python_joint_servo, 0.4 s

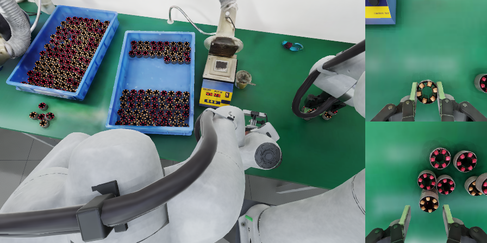R joints 7 18 -26 -133 15 147 -28, 484 -484 65, -2 1 -100, -1 -100 -1, 55. L joints 69 -37 -134 -130 6 166 -78, 318 -190 41, 47 0 -88, 2 -100 1, 34. Camera -2 -3 831, 40 8 -91, 19 -98 0
right.servo_j([0.125, 0.312, -0.452, -2.319, 0.255, 2.568, -0.488])
right.gripper.move(0.055)
left.servo_j([1.211, -0.648, -2.338, -2.264, 0.099, 2.895, -1.355])
left.gripper.move(0.034)

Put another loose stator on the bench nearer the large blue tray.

right.servo_j([0.090, 0.380, -0.414, -2.300, 0.304, 2.631, -0.544])
left.servo_j([1.259, -0.694, -2.386, -2.232, 0.078, 2.918, -1.341])
left.gripper.move(0.000)
